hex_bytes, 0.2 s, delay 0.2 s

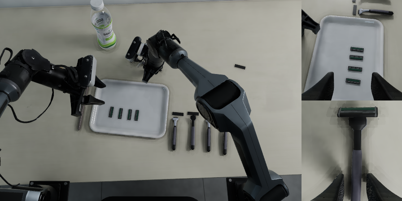R 1 847 458, -10 97 20, 42 -14 90, 29. L -151 695 286, 62 78 1, -2 2 -100, 48. Camera 863, -1 93 36, 100 1 0

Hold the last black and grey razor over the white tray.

8017F9806800800800FFF8008008008008008005CD
